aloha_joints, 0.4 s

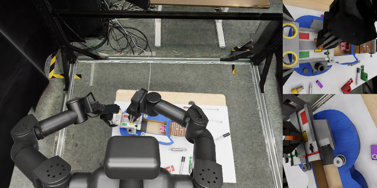R joints -53 -15 84 -70 -165 13 -77, 352 26 158, -34 16 -93, -41 -91 0, 9. L joints -49 53 -86 -99 22 15 -41, 355 109 170, -7 -61 -79, -99 11 0, 88. Camera 59 -16 1364, 36 -1 -93, 3 -100 2
[-0.852, 0.924, -1.499, -1.735, 0.392, 0.268, -0.709, 0.83, -0.919, -0.263, 1.459, -1.218, -2.878, 0.231, -1.339, 0.09]

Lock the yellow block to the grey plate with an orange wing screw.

[-0.852, 0.925, -1.499, -1.734, 0.392, 0.268, -0.709, 0.44, -0.757, -0.384, 1.342, -1.569, -2.861, -0.427, -1.231, 0.03]
